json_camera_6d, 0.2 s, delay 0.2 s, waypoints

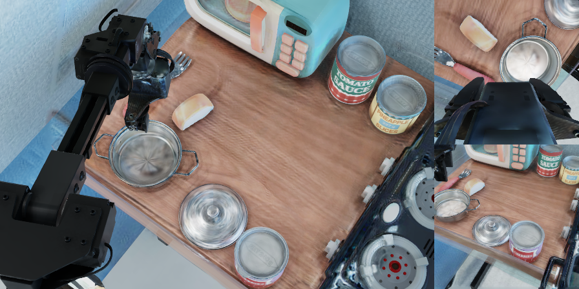R -94 -52 829, 0 42 91, -16 90 -41, 50. Camera 835, 0 -40 -91
{"arm": {"position": [-0.094, -0.052, 0.829], "rotation": [0.987, 0.145, -0.067, -0.160, 0.896, -0.414], "gripper": 0.050}}

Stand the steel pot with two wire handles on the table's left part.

{"done": true}
